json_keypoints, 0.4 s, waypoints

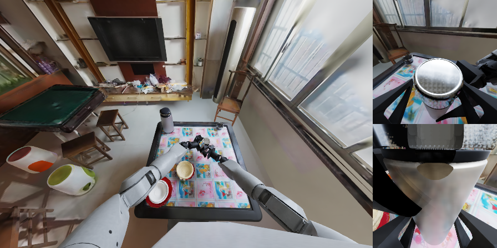R 626 -102 131, 72 67 -19, 68 -73 -1, 66. L 630 -107 218, 32 -92 -25, -94 -33 0, 90. Base. Camera 156 60 1010, 66 0 -75, 0 -100 0
{"right": {"points": [539.9, -182.1, 153.4, 596.5, -70.0, 131.4, 655.4, -133.1, 130.6]}, "left": {"points": [591.6, 2.6, 248.0, 577.8, -125.2, 218.4, 681.6, -89.2, 218.5]}, "base": [0.0, 0.0, 0.000]}

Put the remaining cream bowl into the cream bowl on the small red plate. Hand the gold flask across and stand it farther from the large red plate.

{"right": {"points": [547.2, -246.7, 139.4, 606.3, -137.3, 115.6, 661.2, -196.8, 115.6]}, "left": {"points": [582.2, 30.3, 252.5, 568.5, -97.5, 222.5, 672.4, -61.3, 222.4]}, "base": [-0.1, 0.0, 0.000]}
